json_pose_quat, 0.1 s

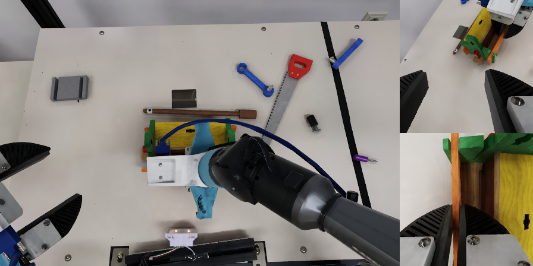R 230 -12 59, 20 32 -92, 98 -1 21, 7. L 186 168 225, 60 -48 -64, -78 -50 -36, 66. Camera 105 -31 619, 34 -1 -94, -3 -100 0
{"right": {"position": [0.230, -0.012, 0.059], "rotation": [0.040, -0.684, -0.704, -0.190], "gripper": 0.007}, "left": {"position": [0.186, 0.168, 0.225], "rotation": [0.037, 0.757, -0.497, 0.424], "gripper": 0.066}}

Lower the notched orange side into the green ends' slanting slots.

{"right": {"position": [0.232, -0.014, 0.048], "rotation": [0.037, -0.685, -0.702, -0.188], "gripper": 0.000}, "left": {"rotation": [0.037, 0.757, -0.497, 0.423], "gripper": 0.065}}
